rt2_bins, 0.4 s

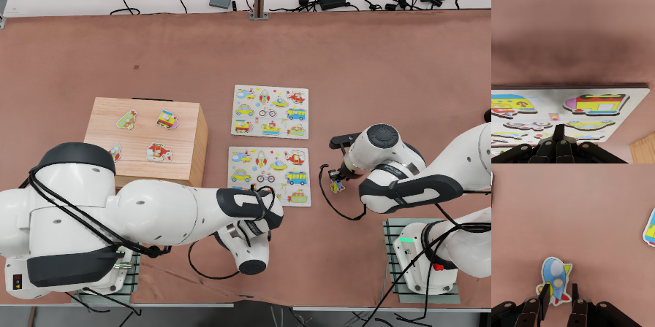R 220 -282 43, -2 -2 -100, 16 -99 2, 29. L 189 35 34, 73 0 -68, 1 100 1, 0. Camera -52 39 1041, 31 2 -95, 0 -100 -2

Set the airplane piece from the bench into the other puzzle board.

0 128 128 128 129 128 128 171 128 128 128 128 128 128 255
